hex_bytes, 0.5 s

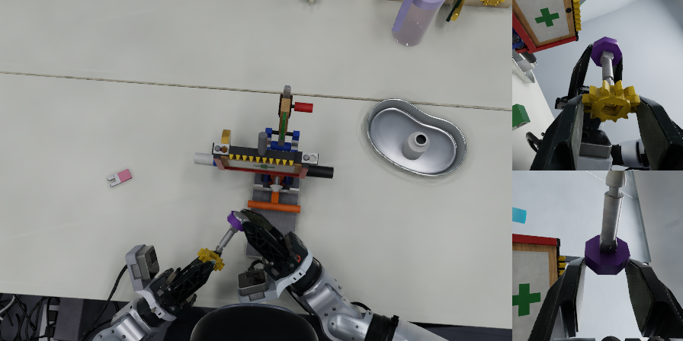R -12 756 157, -67 -49 56, 7 -79 -61, 31. L -62 788 106, 73 -42 54, -15 -87 -47, 40. Camera 925, 0 96 29, 100 0 0

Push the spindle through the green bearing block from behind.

7FE804802800800800FFF8197E986F7E3803814FFF
